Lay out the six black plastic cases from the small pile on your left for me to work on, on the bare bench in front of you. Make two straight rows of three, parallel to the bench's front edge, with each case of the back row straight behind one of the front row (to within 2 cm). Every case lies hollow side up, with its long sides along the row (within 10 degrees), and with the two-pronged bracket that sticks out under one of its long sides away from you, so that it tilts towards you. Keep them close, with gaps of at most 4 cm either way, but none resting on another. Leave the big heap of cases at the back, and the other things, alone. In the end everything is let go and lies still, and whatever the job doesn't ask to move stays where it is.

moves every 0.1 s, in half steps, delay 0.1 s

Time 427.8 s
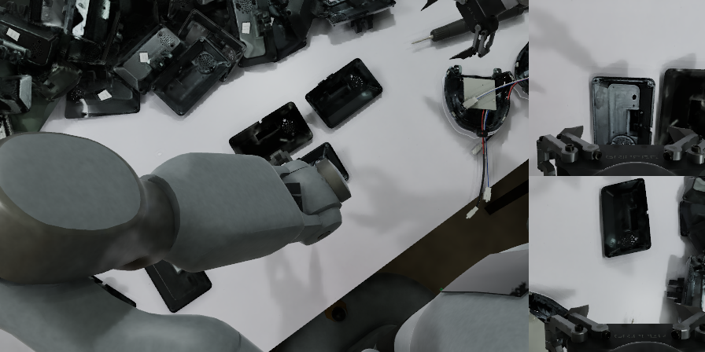C571 R579704387461591514447466578102e682638327 L514722319505594533445475580100e458579265

L385486439483500496469
L374488437483498496477
L371486442483498496493
L370486439483498496500
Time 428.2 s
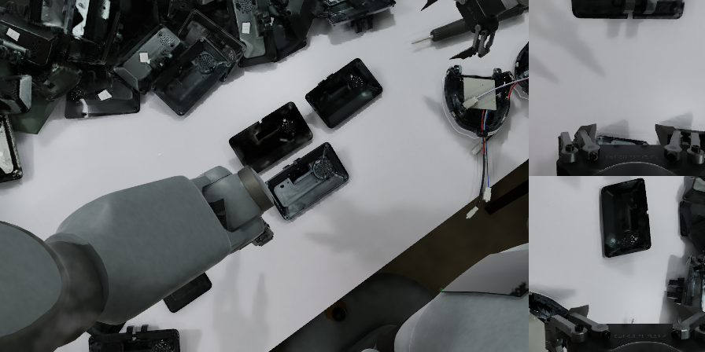C571 R579704387461591514447466578102e682638327 L492719305509598520445488583071e453570247

L368486443485498498500
L380494447485498498500
L390500454487498499500
L418508469490498501500
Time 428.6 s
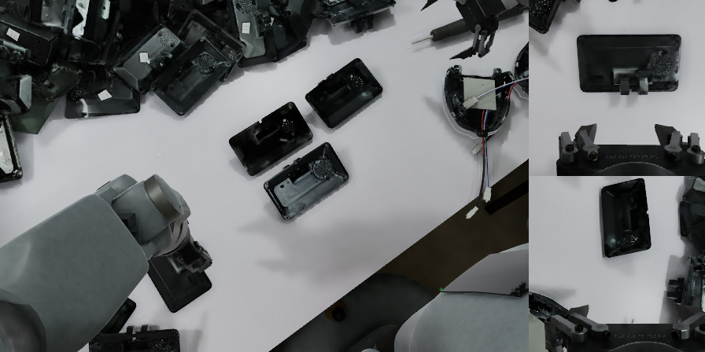C571 R579704387461591514447466578102e682638327 L469718292512599508446500584071e452566235

L442514482494498501500
L475514494
L489512495
L499506502
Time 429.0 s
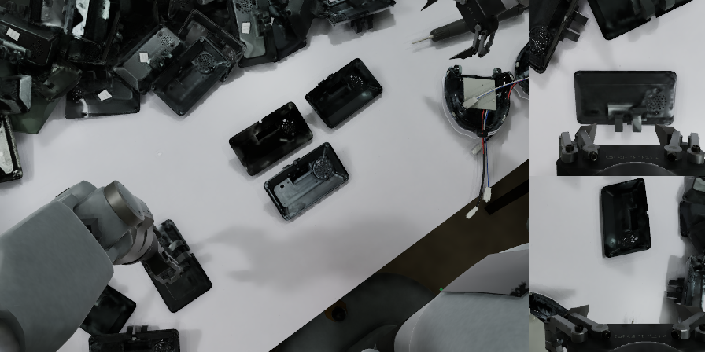C571 R579704387461591514447466578102e682638327 L459721288512599504445503583071e451567235

hold
hold
L500498504
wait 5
L502514501
L502528504502500497500
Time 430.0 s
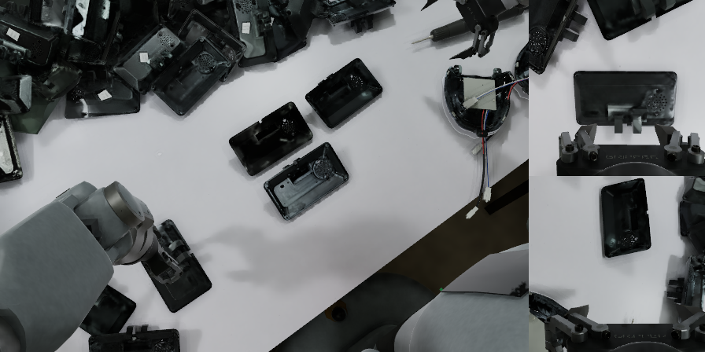C571 R579704387461591514447466578102e682638327 L459722289512599505445502583071e450569236

L506540502
L503544502
L506540502
L504534500
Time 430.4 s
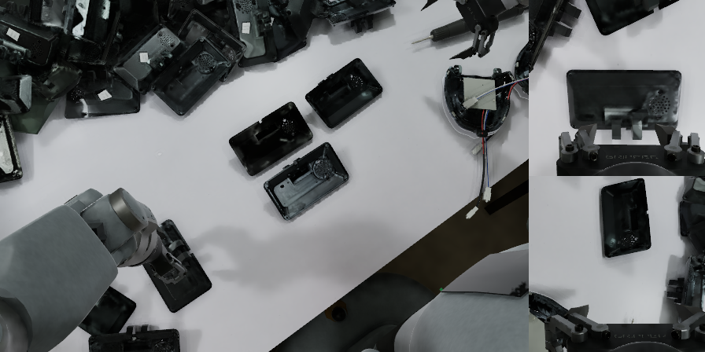C571 R579704387461591514447466578102e682638327 L460729289514599506445503583070e448573238

L502524501
L503516499
L503508499
hold
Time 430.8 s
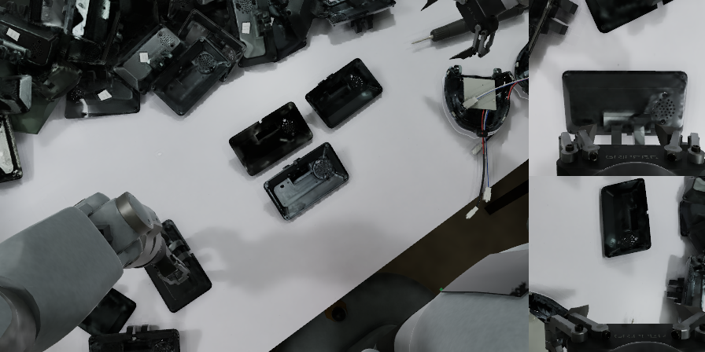C571 R579704387461591514447466578102e682638327 L461733290514599506445503583070e447576241

hold
hold
L500500500500500500460
L500500500500500500460
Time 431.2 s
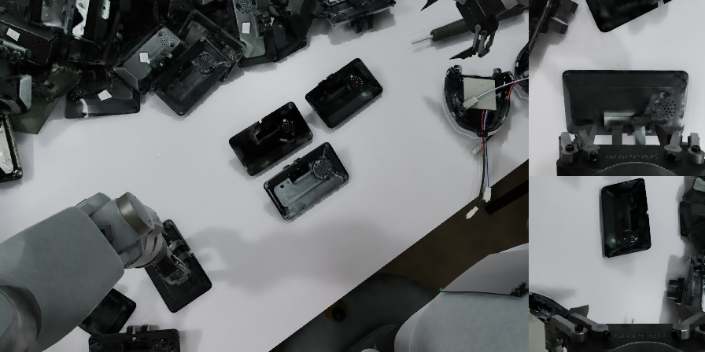C571 R579704387461591514447466578102e682638327 L461734290514599506445503583061e447577241

L498500499500500500460
L500502496500500500465
L501500498500500500465
L501500498500500500465
